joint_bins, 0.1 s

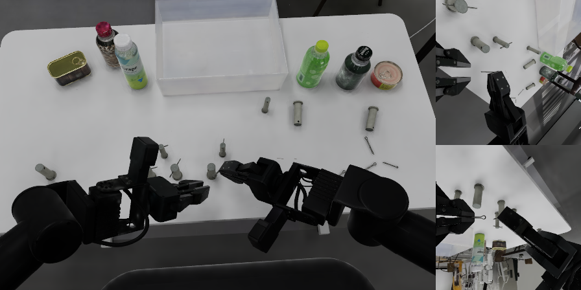R joints -25 -50 63 -107 41 -6 14, 380 -11 121, 40 78 -48, 35 35 87, 3. L joints -3 47 -33 -120 66 40 -2, 336 49 114, 32 -76 -56, -61 -62 50, 16. Camera 143 11 846, 38 0 -93, 1 -100 0

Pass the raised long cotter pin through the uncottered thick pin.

128 128 128 128 128 128 128 0 127 128 127 129 128 128 128 39
